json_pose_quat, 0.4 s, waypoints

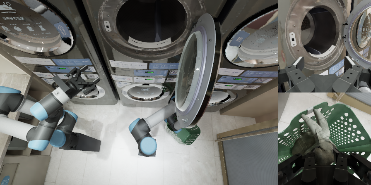R 329 -731 396, -21 -48 -85, -92 -19 34, 24. L 289 -8 1517, 77 -64 -9, -64 -77 0, 85. Camera -64 -263 2198, 37 3 -93, 8 -100 0
{"right": {"position": [0.329, -0.731, 0.396], "rotation": [0.266, 0.768, -0.580, 0.062], "gripper": 0.024}, "left": {"position": [0.289, -0.008, 1.517], "rotation": [0.230, 0.693, -0.251, 0.636], "gripper": 0.085}}

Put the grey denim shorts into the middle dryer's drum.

{"right": {"position": [0.323, -0.686, 0.562], "rotation": [0.370, 0.611, -0.661, 0.230], "gripper": 0.000}}
